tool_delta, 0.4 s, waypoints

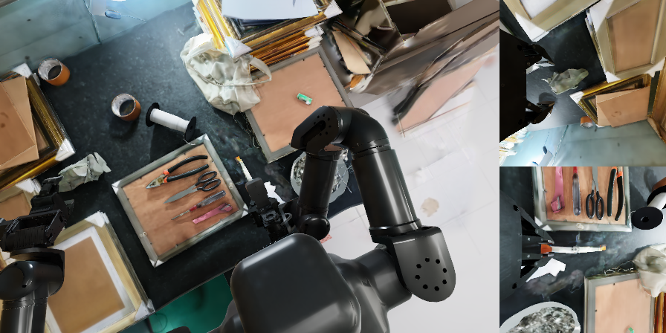R 34 933 24, -17 90 39, 91 0 42, 21. L -541 832 52, -19 79 58, -8 -60 79, 76. Camera 967, 0 99 14, 100 0 0

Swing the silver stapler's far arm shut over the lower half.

R555524476514501470479 L395489500474495553434
